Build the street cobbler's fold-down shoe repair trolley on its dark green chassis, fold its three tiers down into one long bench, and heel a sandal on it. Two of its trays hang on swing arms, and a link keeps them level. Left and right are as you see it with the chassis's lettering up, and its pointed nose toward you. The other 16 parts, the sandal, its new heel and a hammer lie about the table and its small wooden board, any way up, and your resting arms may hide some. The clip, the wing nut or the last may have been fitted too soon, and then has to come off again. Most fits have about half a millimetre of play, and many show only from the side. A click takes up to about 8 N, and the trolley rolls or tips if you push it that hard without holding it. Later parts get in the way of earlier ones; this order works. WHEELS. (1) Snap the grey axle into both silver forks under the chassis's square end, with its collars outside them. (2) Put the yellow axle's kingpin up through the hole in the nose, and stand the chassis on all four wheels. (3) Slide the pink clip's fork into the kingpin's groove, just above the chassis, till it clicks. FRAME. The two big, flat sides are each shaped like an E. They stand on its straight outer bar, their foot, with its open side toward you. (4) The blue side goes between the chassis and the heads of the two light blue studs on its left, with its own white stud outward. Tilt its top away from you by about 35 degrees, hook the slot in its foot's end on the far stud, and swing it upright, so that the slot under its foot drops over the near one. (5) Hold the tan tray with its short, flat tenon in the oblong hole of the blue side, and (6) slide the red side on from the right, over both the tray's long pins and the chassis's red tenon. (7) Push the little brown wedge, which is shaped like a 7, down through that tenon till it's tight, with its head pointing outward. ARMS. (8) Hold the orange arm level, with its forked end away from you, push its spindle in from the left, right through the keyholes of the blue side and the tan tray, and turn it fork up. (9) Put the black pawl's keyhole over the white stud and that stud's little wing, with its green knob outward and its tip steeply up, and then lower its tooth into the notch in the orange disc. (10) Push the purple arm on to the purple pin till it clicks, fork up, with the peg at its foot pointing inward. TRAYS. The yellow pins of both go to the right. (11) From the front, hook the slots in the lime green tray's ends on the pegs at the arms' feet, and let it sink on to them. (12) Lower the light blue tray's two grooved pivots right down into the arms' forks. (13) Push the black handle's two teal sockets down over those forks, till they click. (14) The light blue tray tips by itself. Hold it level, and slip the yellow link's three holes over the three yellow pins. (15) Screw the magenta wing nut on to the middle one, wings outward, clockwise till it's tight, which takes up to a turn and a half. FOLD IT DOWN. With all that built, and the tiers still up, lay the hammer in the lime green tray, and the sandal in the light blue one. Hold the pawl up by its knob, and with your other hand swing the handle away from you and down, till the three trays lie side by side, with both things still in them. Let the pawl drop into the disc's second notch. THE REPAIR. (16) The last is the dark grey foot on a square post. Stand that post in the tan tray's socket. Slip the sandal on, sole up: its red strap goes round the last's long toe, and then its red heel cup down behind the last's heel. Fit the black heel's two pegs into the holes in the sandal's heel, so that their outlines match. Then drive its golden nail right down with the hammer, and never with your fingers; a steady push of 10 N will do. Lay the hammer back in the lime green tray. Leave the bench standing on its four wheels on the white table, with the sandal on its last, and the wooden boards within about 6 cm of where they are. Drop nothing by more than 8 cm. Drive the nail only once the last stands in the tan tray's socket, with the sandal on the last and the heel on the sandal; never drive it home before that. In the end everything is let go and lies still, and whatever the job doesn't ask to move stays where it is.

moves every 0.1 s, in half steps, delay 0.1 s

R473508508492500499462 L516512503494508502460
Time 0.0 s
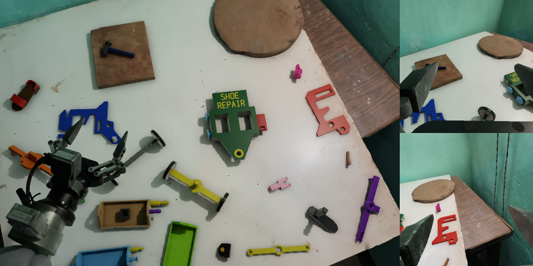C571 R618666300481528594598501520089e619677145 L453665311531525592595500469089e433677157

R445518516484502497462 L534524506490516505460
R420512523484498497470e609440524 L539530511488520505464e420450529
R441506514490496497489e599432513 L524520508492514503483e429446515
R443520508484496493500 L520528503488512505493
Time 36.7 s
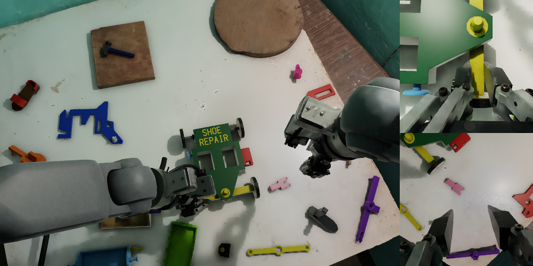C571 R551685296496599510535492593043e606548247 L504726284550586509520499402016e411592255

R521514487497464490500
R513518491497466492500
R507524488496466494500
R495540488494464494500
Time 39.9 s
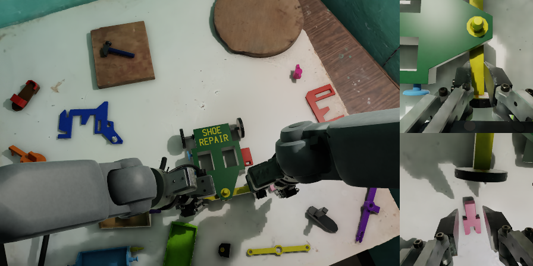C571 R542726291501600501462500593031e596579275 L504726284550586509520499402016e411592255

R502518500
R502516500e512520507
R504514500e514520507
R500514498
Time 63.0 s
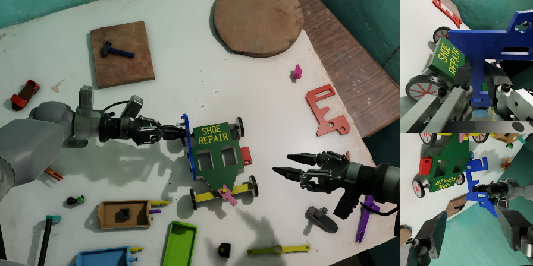C571 R538683296421552533440446441060e667614219 L491707319598519499513430430017e413625262

L498506506510500503490
L500508506510500503490
L500506504510500503490
L497508508510500503490
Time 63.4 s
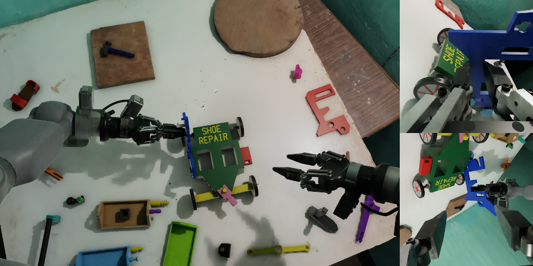C571 R538683296421552533440446441060e667614219 L490708321598520501514435425017e414625262

L497508508508500501490e509500511
L497510510508500501490e513502513
L497512510510502503490
L497506508506502502490
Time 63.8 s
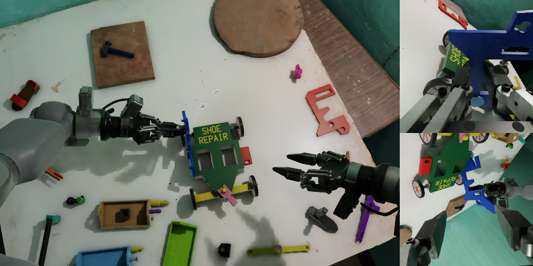C571 R538683296421552533440446441060e667614219 L490710322598520502514440421017e415625264

L498502502
hold
hold
L500498496508500503490
L500494494518498503490
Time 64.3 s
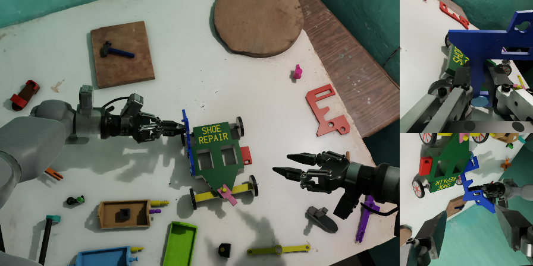C571 R538683296421552533440446441060e667614219 L490710323598521502514442420017e415625264

L501490490522498504490
L501490488520500503490
L503490486524502504490
L503488482530500504490
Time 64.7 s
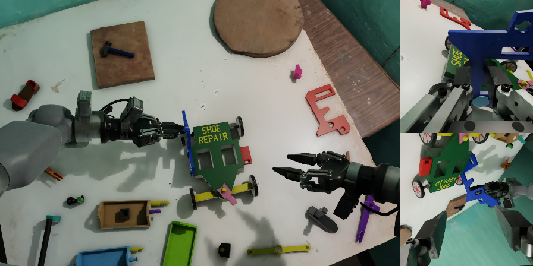C571 R538683296421552533440446441060e667614219 L490709321597523506516456412017e411621260

L503490480532500506490
L503490480530500506490
L503494488518500503490
L501496488516500501490
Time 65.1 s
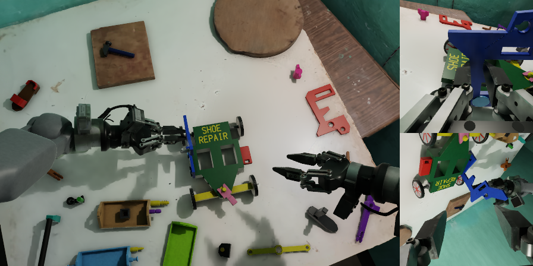C571 R538683296421552533440446441060e667614219 L491707318596525511517476404017e407617255

L503496486520500503490e476502466
L503496486520498503490e473506460
L503494486520498503490
L503496484522500504490
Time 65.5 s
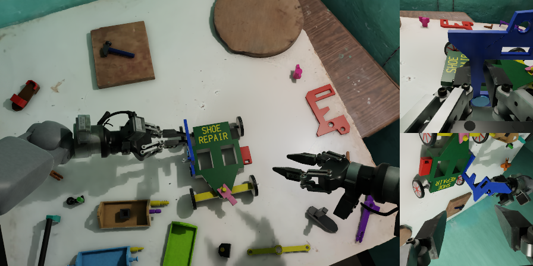C571 R538683296421552533440446441060e667614219 L491706316595526515518491402017e403617250

L503496488518500503490
L500498494508500501490e486514475
Le489516481
hold
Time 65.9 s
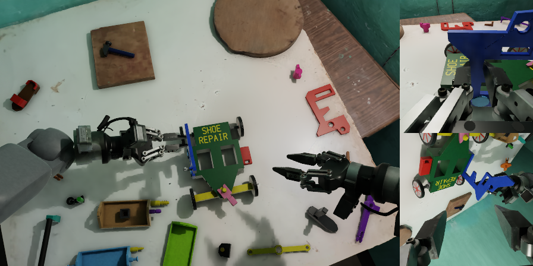C571 R538683296421552533440446441060e667614219 L492706314595526517517501402017e401617246

hold
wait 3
L500500500500500500517
L500500500500500500517
L500500500500500500515
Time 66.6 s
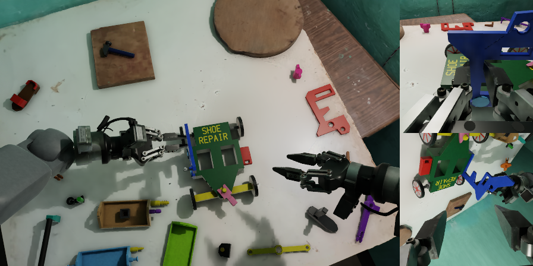C571 R538683296421552533440446441060e667614219 L492706314595526517517501402022e400618245

L498502498500500500506
hold
hold
hold
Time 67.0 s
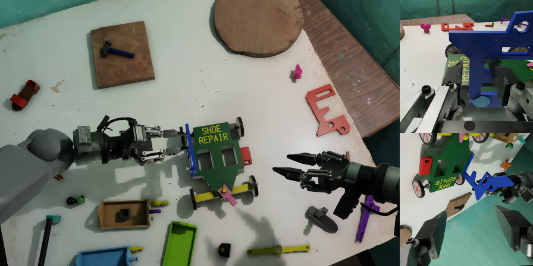C571 R538683296421552533440446441060e667614219 L492706314595526517518501402032e400618245

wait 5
R517516521501504492485 L492498497
R535530541501506482485 L482496497
R543534551499508480488 L478494498
R542534553499508480500 L462490493500498504500e481502463
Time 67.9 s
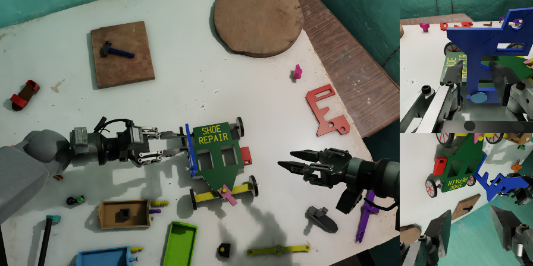C571 R543687300426558535434450443047e666614221 L489706313595526517517501401032e399618243

R542536553502508478500 L447488486499500508500e474498446
R542534553501510480500 L443486484499500508500
R543534551499508480500 L459494477499502516540
R545538549500508478500 L470500472498502524540
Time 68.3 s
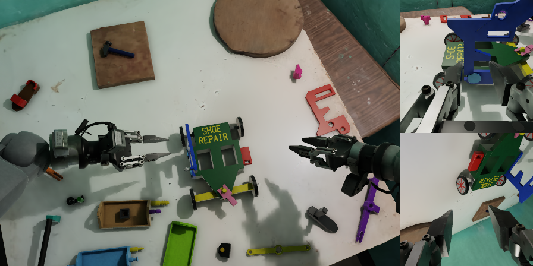C571 R551694310438568539424461447045e665613226 L479705309593533516517501401037e395617234

R543536551499508480500e488508531 L480498471498502522540
R541536549499508480500e486508533 L482498471498502522528
R542536553499510480500 L478500468498504524517
R541536549499508480500 L480498469498504522508
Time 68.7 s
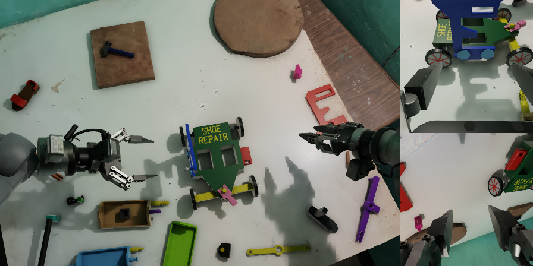C571 R560702320451576542416473452045e662613233 L472707303586550514515502401083e392614223

R543538549499508480500 L482500469498502522500
R543540549500508478500 L480500469498502524500
R543538549500508478500 L482498471498504524500
R541538547497508480500 L484496471498504522500
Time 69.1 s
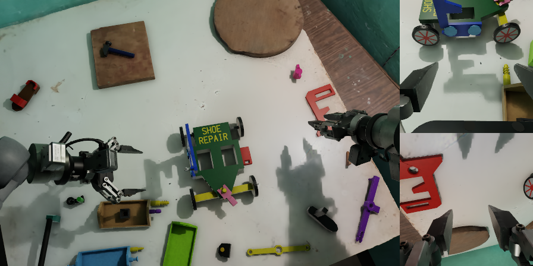C571 R569708330466583545411486457045e658613240 L466709296575565511513502401088e390614213

R545540547497510480500 L482498469498504522500
R545540549499510480500 L480500471498504522500
R524526528499504488500 L476502464498504528500
R508512507e487484515 L469504456498506534500
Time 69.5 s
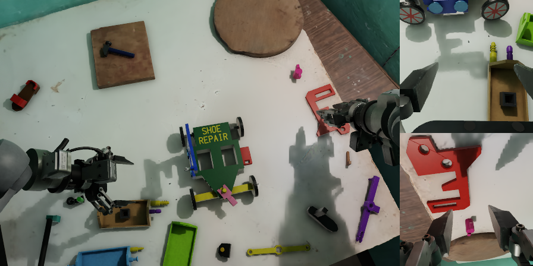C571 R576715339479586546407497463045e653613247 L461711290564576508510501401088e389616205

R502504500e491478509 L475502456498506532500
L482500467498504526500
L486500471498504522500
L493498485499502512500
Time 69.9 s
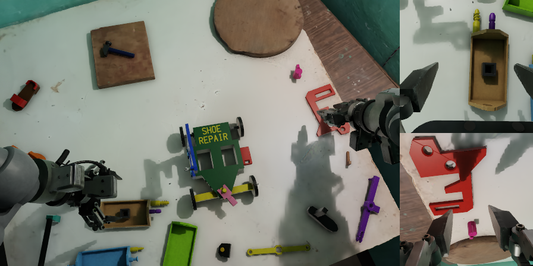C571 R577716339481587545407499463045e652611250 L453713280542590503507501400088e389619198

L497498488499502508500
Re494482506 L491500485499502512500
Re493480508 L493500485499502510500
L495500488499502508500
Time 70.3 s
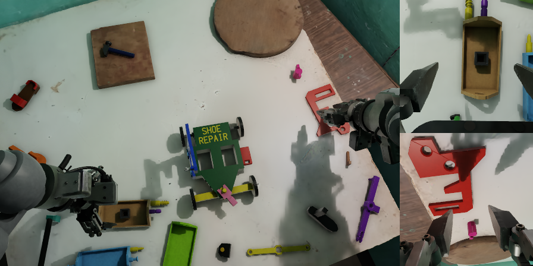C571 R577716340480587545407498463045e651610250 L450713277535594502506500400088e390619197

L493502487499502508500
L495500488499502508500
L495500490499502508500
L497500492499502508500
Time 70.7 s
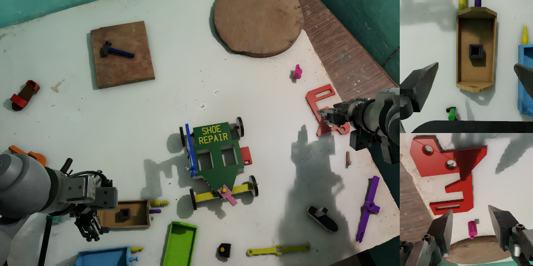C571 R577716340481587545407499463045e651609250 L449714275530596501505500400088e390619196

Re494484506 L500500494
Re494486506
hold
hold
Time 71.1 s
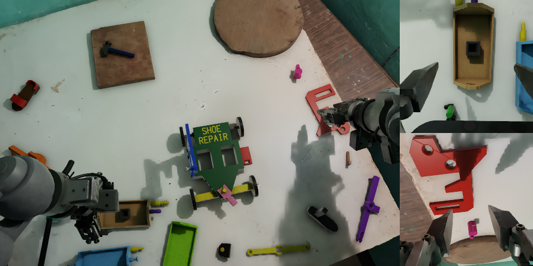C571 R577716340481587545407499463045e650607251 L448714274526596501504500400088e390619196

hold
L508524501500500500493
L514546503502498500493
L514552495498498500494
L510540495
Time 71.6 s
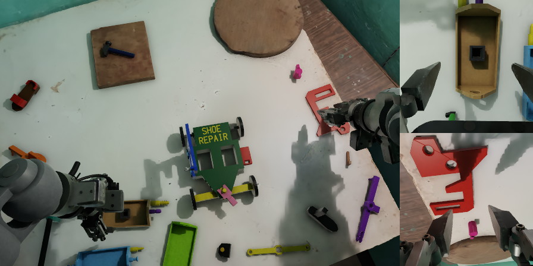C571 R578716340481587545407499463045e650607251 L450719275526597502504501400082e389618199

L506532498
L504526496
L504522496
L504518498
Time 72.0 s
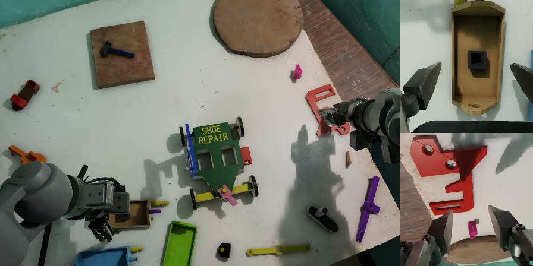C571 R577716340481587545407499463045e650607251 L451725275526597502505501400081e389617203

L504516498
L502510498
L502510498
L504514500
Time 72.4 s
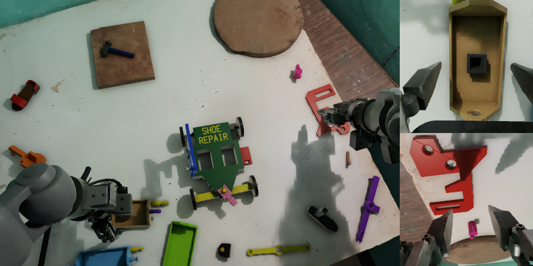C571 R577716340481587545407499463045e650607251 L452728275526597502505500400081e389616205

L504514498
L500508498500500500460
L500504500500500500460
L500502500500500500460
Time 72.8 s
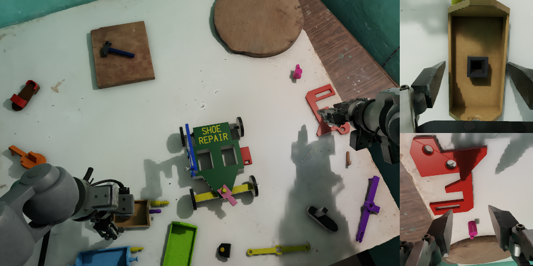C571 R577716340481587545407499463045e650607251 L453730275526597502505500400073e389616207

L500502500500500500460
L500502500500500500460
L500502500500500500460
hold
